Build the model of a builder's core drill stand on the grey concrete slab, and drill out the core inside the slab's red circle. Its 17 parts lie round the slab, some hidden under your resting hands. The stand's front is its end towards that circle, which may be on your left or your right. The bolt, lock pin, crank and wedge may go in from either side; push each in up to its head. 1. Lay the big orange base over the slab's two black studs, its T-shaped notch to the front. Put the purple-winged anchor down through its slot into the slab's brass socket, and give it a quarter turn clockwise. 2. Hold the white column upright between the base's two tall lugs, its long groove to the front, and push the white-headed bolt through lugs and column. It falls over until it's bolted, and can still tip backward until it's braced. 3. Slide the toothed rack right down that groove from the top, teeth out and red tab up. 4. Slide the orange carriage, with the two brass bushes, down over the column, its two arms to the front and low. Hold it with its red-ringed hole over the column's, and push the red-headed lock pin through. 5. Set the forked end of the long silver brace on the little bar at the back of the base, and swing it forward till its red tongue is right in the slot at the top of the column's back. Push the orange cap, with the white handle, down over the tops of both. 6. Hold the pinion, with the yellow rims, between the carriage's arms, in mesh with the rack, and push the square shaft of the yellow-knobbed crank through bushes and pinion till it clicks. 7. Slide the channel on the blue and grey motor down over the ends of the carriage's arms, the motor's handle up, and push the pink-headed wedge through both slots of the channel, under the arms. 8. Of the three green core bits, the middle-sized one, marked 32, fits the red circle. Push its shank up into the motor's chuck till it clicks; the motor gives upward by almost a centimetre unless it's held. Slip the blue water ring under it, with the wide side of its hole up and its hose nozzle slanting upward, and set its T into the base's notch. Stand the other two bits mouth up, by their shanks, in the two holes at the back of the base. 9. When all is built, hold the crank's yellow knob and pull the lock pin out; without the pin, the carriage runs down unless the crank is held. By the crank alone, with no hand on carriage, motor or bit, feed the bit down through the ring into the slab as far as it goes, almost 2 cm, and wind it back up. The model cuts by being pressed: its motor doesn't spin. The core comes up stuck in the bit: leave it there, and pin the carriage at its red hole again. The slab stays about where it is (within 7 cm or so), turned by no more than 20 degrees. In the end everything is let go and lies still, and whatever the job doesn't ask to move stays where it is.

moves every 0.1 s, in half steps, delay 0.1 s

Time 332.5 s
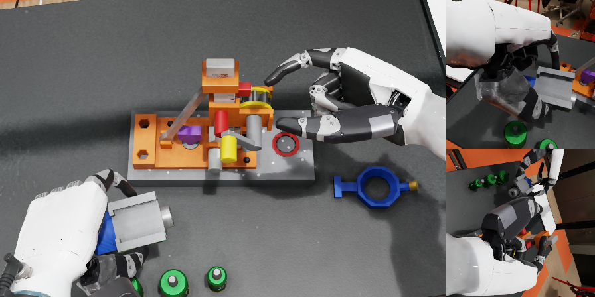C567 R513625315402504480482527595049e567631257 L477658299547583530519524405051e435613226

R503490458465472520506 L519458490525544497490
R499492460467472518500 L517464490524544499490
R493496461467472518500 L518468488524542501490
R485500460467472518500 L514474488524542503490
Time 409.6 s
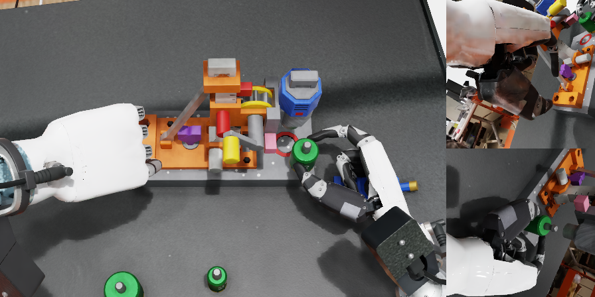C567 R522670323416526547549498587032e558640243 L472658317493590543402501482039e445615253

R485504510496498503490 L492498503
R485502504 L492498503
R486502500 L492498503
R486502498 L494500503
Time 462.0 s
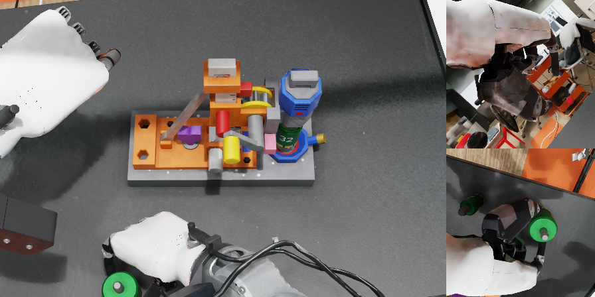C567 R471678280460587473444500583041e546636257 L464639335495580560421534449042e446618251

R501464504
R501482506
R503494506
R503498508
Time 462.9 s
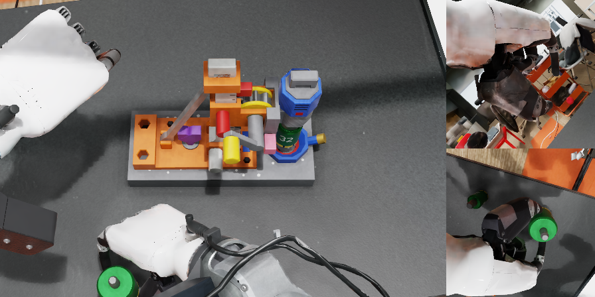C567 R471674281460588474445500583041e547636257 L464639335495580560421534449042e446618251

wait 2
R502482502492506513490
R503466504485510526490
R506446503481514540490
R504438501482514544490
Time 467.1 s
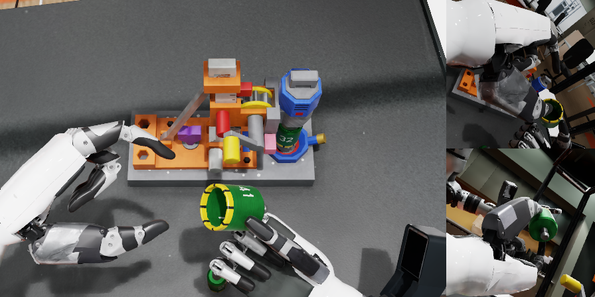C567 R507632296446419523445555563041e558641228 L490626297598519505497537407050e450634226

R501496494497498506490e510498499 L530524488476502469500
R499496494497498506490e510498501 L524522489483502478500
R497496492497498506490 L519522490486502486500
R497498494 L519520492491504491500
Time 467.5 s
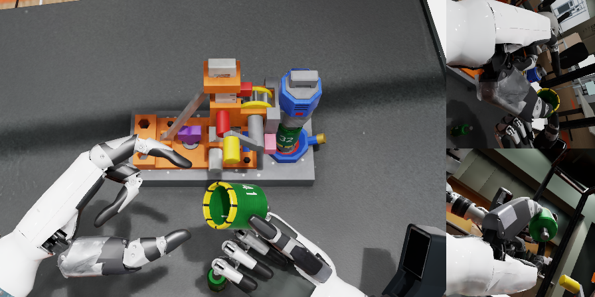C567 R508632295447418524444554562041e559640228 L494628296600505504502528404050e454637224

R499500496 L519520492491504491500
L521522493491502491500
L521520493493502491500
L519520492493502495500
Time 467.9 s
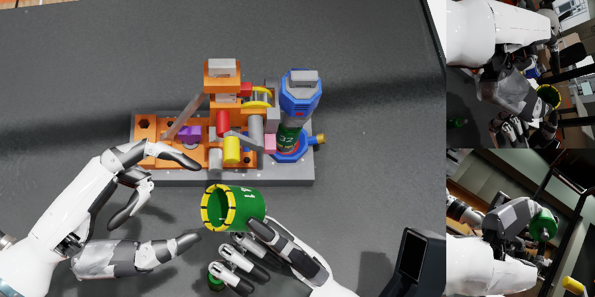C567 R507632295448418524443554562041e559640228 L496630296600499504504525403050e456638223

L515518492494504499500
L511514491
L511512491
L509510491
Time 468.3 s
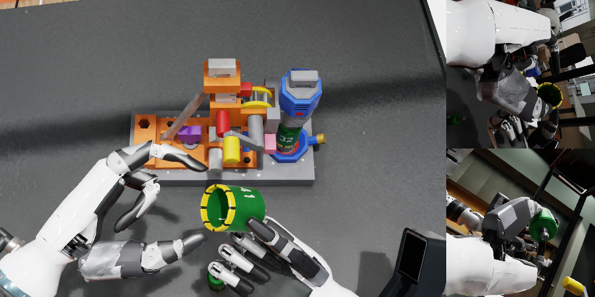C567 R507632295448418524443554562041e559640228 L497631296600498504504524403050e457638223

L509510491
L509508491
L505504495
L502502496
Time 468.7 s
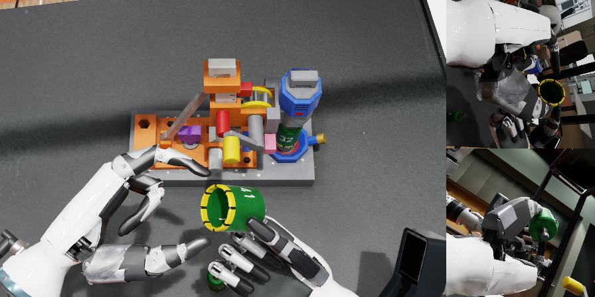C567 R507632295448418524443554562041e559640228 L498632295600499503503522403051e457638223

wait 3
L506504501
L510508503
L512510503
L511512505
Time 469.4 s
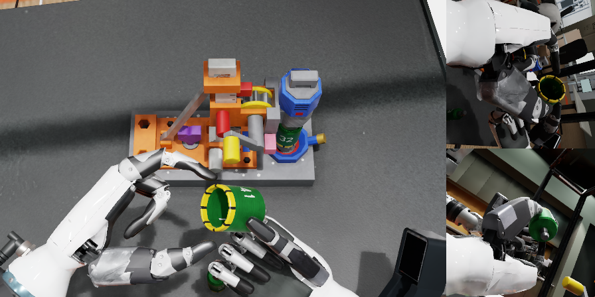C567 R507632295448418524443554562041e559640228 L499633295600499502502522403051e457639223

L513510506
L513510506
L513510506
L513510506
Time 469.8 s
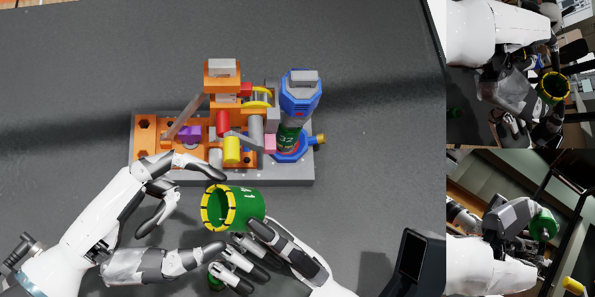C567 R507632295448418524443554562041e559640228 L502635295600499502502522403051e459639223

L515510506
L515510506
L515510506
L515510506
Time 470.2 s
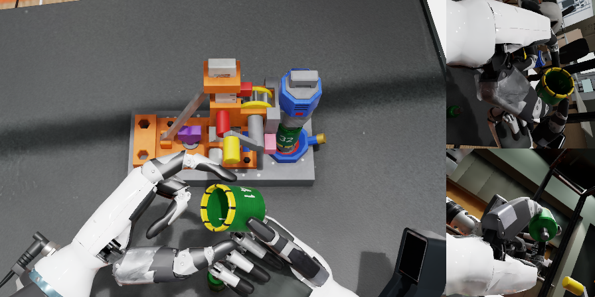C567 R507632295448418524443554562041e559640228 L504636296600499502503522403051e460640224

L510506503
L506502503
L502498502500500500496
hold
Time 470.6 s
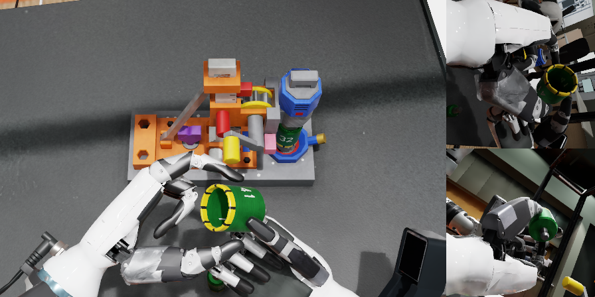C567 R507632295448418524443554562041e559640228 L505637296600499502503522403051e461640224

hold
hold
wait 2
L502500500500500500460
L502500500500500500460
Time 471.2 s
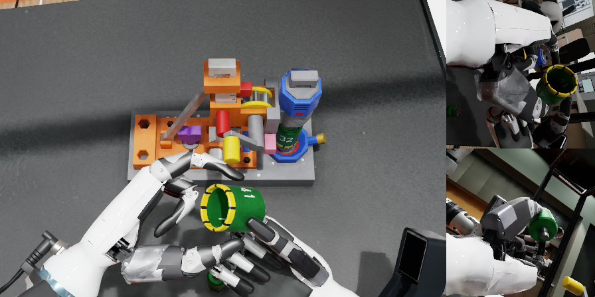C567 R507632295448418524443554562041e559640228 L505637296600499503503522403040e461640224

L502500500500500500465
L500500500500500500465
L500500500500500500465
hold
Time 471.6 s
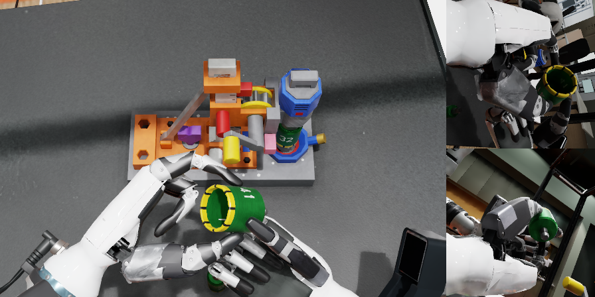C567 R507632295448418524443554562041e559640228 L505637297600499503503522403040e461640224

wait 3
R500500500500500500519
R500500500500500500519
R500500500500500500516
R500500500500500500506
hold
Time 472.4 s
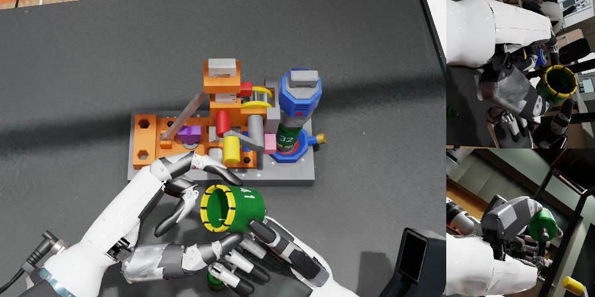C567 R507632295448418524443554562048e559640228 L505637297600499503503522402040e461640225

hold
R506506501 L496486503501502496490
R512514502 L491472507499504494490
R520522503 L487456508495504491490
R528530504 L483450506493504493490
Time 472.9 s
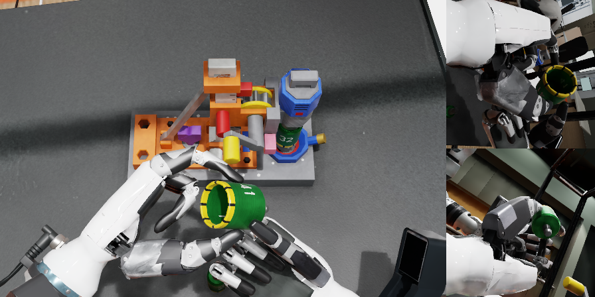C567 R508633295449417523442553561048e559640229 L505634297600497500500521402040e459640226

R530534506 L481440504491504493490
R532534504 L479436505491504491490
R522524503 L474426501487506490490
R512514502 L468418500483508490490
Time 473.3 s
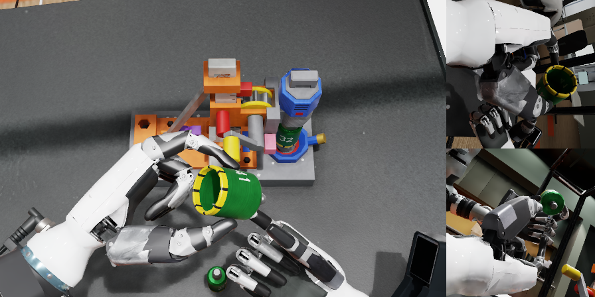C567 R513637295449417524442554561048e560640230 L503625296600493495496514401040e455637227

R506506503 L470424498483506492490
R504504502 L458444497478504499490
R504504502 L446462495471500508490
R504504502 L443498505473490521490
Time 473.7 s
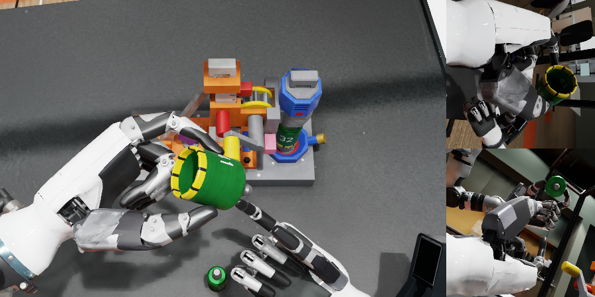C567 R513638295449418524442554561048e561640230 L498616295599493491491500400040e448632228

R502504502 L450528512480482528490
L457552525490474533490
L458564533493470539490
L461566537495470540490
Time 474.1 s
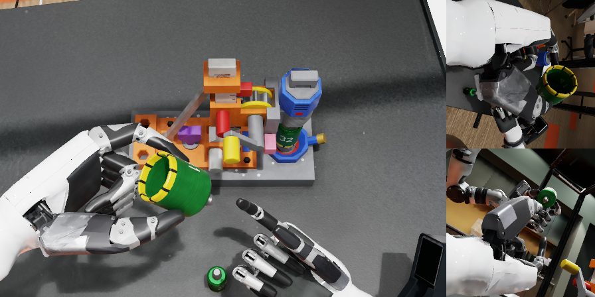C567 R513638295448418524443554561049e561640231 L492624296599510501502488401040e442627226

L465572540495470540490
L474552529496478528490
L474552531496478528490
L473556539498476530490
